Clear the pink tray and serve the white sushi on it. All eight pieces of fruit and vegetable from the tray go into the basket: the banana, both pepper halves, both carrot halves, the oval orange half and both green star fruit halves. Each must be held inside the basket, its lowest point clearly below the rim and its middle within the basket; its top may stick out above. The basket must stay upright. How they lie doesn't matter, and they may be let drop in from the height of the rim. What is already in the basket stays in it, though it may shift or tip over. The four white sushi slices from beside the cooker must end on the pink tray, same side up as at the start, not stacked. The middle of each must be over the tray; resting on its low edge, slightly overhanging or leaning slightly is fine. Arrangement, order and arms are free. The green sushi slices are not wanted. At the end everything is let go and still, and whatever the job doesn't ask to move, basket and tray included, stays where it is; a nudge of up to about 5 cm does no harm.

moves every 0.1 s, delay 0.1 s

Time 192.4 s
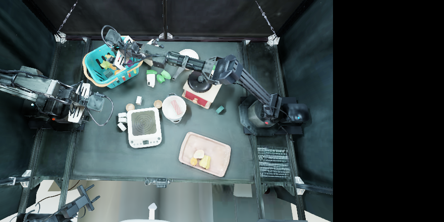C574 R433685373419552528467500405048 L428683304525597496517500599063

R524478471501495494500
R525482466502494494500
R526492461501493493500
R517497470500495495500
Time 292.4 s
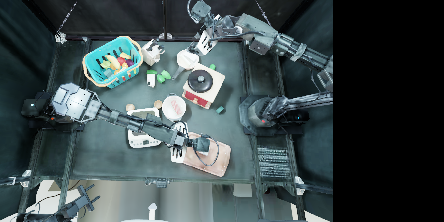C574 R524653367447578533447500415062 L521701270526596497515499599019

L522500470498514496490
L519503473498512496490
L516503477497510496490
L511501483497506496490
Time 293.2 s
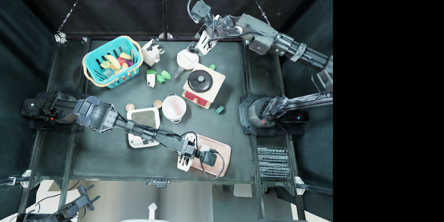C574 R524653367447578533447500415062 L529712262525596492532500595019

L502493491498501497490
L503494492498501497490
L502496492498501497490
L502497491498501497490
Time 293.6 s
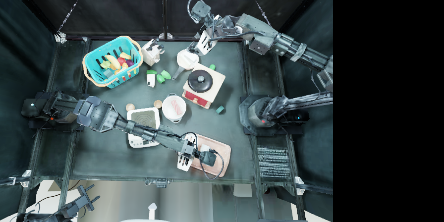C574 R524653367447578533447500415062 L529714262526596491532500595019

L502496492498501497490
L501495491
L500495492
L500494493
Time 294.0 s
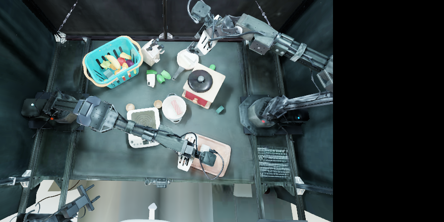C574 R524653367447578533447500415062 L530715262528596491532500595019

L499495492
L500495493
L500494493
L500494493499501499516
L500494493499501499516
L499495492499501499513
L501492493
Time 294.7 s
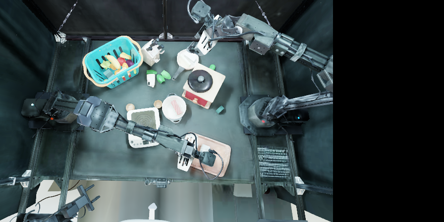C574 R524653367447578533447500415062 L529716262527596491532500595032

L502491494
L503491497
L503491498
L503491499
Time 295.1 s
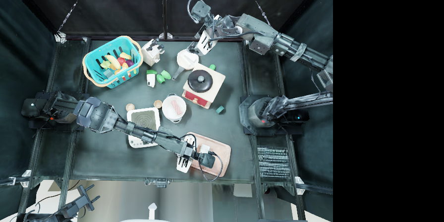C574 R524653367447578533447500415062 L529716260527596491533500594033

L503492500
L503492500
L502493500
L502493500
L502494500
L501496500
L501498500
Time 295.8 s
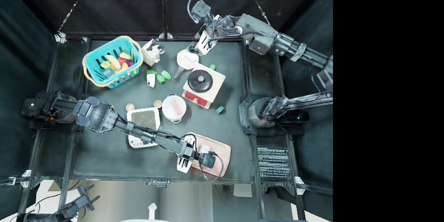C574 R524653367447578533447500415062 L529715260528596490533500594033

hold
hold
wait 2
L500489501
L499478501
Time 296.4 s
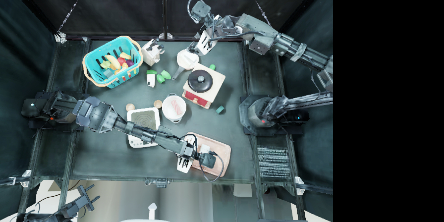C574 R524653367447578533447500415062 L530714260528595490533500594033

L496462501
L493452503
L479450508499500498500
L467453512
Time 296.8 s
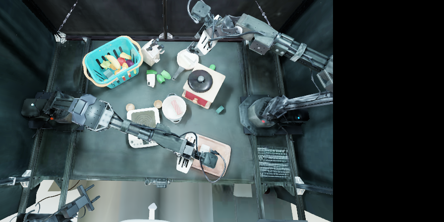C574 R524653367447578533447500415062 L528701261528595490533500594033

L460466514499500498500
L460480514
L461490514500500500500
L460494514500500500505
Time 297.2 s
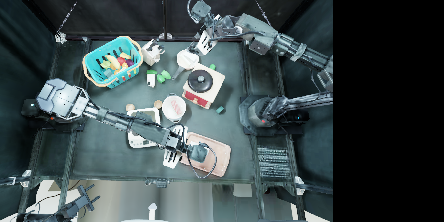C574 R524653367447578533447500415062 L516686265533594488533500594033

L459497514500500500505
L459499514
L459501515501500501508
L458503515500500501508
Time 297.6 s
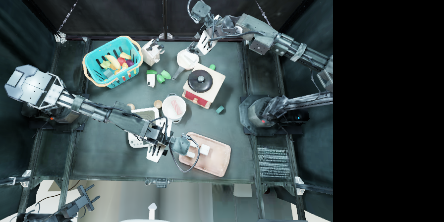C574 R524653367447578533447500415062 L503680270536593487533501594039

L458505514500500500505
L458505514501500501509
L458507515501500501509
L457507514501500502505
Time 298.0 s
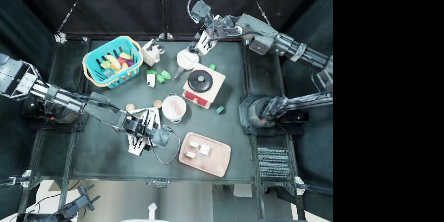C574 R524653367447578533447500415062 L489675274539591486533500595050

L460509514501500502509
L464511512501500503508
L470512510501500503505
L475513508501500504500
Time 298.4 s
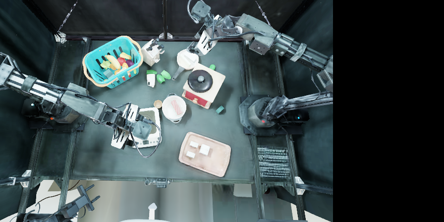C574 R524653367447578533447500415062 L477672279541590485532501595061

L485516505502500504500
L487517503502500505500
L486517503502500505500
L487517504502500505500
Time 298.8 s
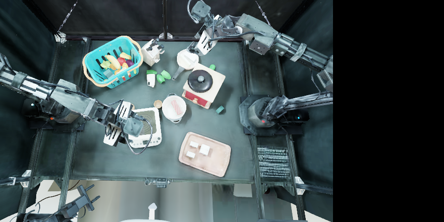C574 R524653367447578533447500415062 L472670280542589485532501595061

L488517504502500505500
L489518503502500505500
L488518503502500505500
L488518504502500505500
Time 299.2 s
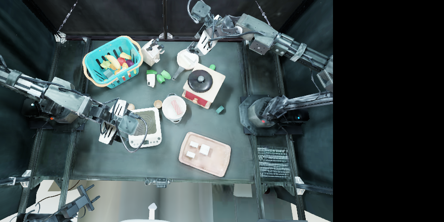C574 R524653367447578533447500415062 L469670282543589485532501595061

L490518503502500505500
L494519502502500505500
L496519501502500505500
L497520501503500506500
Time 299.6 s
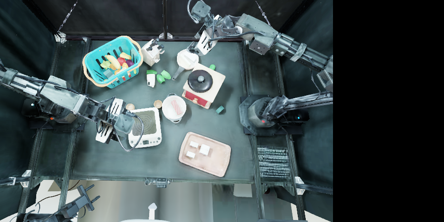C574 R524653367447578533447500415062 L467669282544589484532501595061

L497520501503500506500
L497519500502501506500
L498517500502500505500
L499512500501500503500
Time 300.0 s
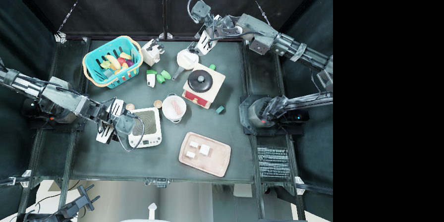C574 R524653367447578533447500415062 L466671282541590485532500595061

L499507500
L500503500
hold
hold
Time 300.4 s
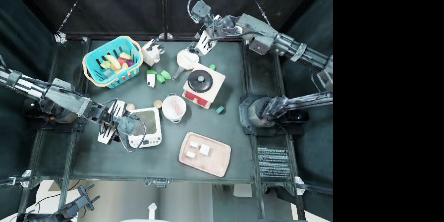C574 R524653367447578533447500415062 L466674282539591486532500595061

hold
hold
hold
hold
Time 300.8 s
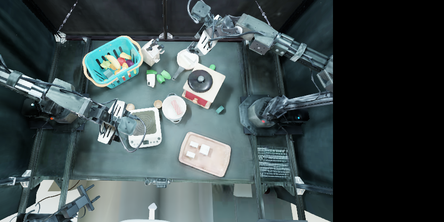C574 R524653367447578533447500415062 L466674282539591486532500595061

hold
hold
hold
hold
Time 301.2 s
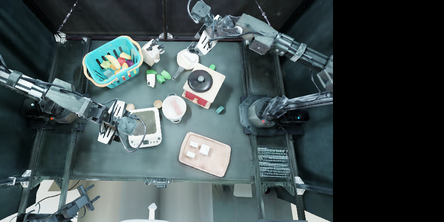C574 R524653367447578533447500415062 L466674282539591486532500595061

hold
hold
hold
hold
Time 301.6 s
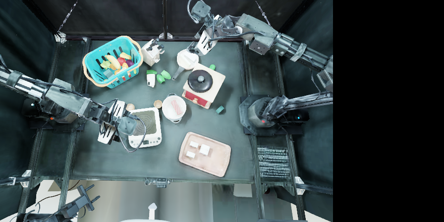C574 R524653367447578533447500415062 L466674282539591486532500595061

done
